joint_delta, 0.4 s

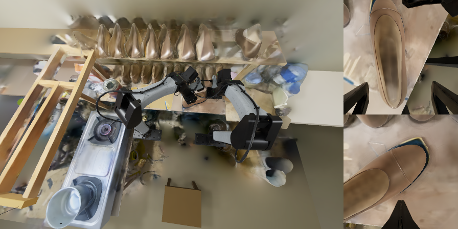R joints 3 81 55 -46 -7 4, 301 -192 94, 31 15 -94, 2 -99 -15, 0. L joints -43 95 74 -45 13 15, 259 -67 132, 14 -45 -88, -88 -46 10, 74. Camera -63 12 718, 30 7 -95, 10 -99 -4

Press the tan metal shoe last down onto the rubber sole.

R505556551507482507500 L508570623398508526501
